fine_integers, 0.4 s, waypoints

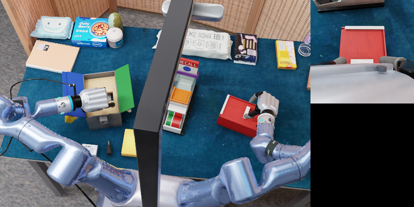R 427 -309 125, 18 61 -77, 96 -27 1, 55, tips -23 69 136, -29 141 136, -29 83 76, -47 87 73, -63 88 64. L 338 271 150, 13 0 -99, 29 -96 4, 76, tips 33 63 138, 38 156 134, 36 85 76, 53 87 71, 71 91 66. Camera -339 -48 1463, 48 7 -87, 15 -99 0
42725,-30948,12460,-20920,-15864,-7677,5460,-2327,6943,13622,-2908,14137,13580,-2935,8338,7643,-4720,8667,7314,-6349,8804,6435,33793,27138,14997,30842,4630,1979,7586,3326,6277,13771,3791,15576,13411,3582,8462,7631,5299,8689,7127,7052,9102,6568

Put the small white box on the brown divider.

42707,-30964,12439,-20930,-15842,-7684,6062,-2327,6976,13616,-2907,14096,13575,-2931,8338,7631,-4714,8666,7299,-6347,8803,6428,28582,26809,14092,30757,4432,2740,8260,3327,6356,13765,3796,15490,13416,3581,8462,7630,5299,8689,7127,7053,9102,6568
